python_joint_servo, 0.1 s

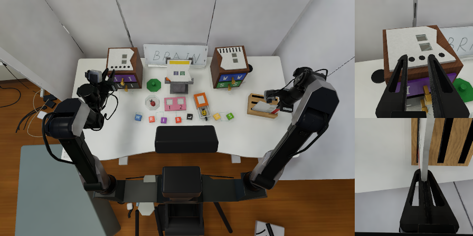R joints -26 119 -86 51 3 -103, 323 -479 122, 0 1 -100, 98 -21 0, 5. L joints 1 113 -30 -82 -13 1, 464 301 231, 97 -21 -13, -21 -98 1, 28. Camera -10 8 983, 32 0 -95, -2 -100 0
right.servo_j([-0.448, 2.080, -1.499, 0.891, 0.061, -1.802])
right.gripper.move(0.005)
left.servo_j([0.025, 1.973, -0.518, -1.427, -0.225, 0.023])
left.gripper.move(0.028)

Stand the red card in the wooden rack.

right.servo_j([-0.447, 2.090, -1.475, 0.858, 0.061, -1.810])
right.gripper.move(0.000)
